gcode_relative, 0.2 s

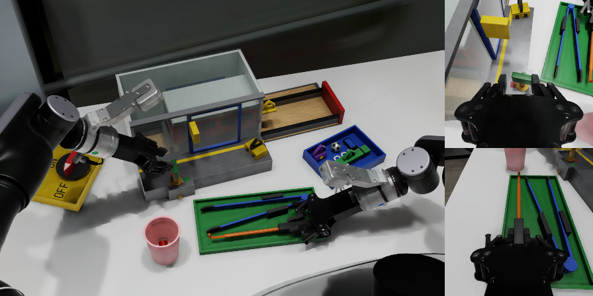R 399 -106 24, 9 86 -50, 99 -10 0, 15. L 556 118 114, 13 -70 -70, -98 -18 -1, 32. Camera -133 180 951, 63 -16 -76, -25 -97 0

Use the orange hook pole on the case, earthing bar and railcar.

T1 G91 G1 X-0.6 Y0.0 Z-0.1 A0.0 B0.0 C0.0 S0.0
T2 G91 G1 X0.8 Y2.1 Z-1.9 A1.4 B0.0 C-3.4 S31.5
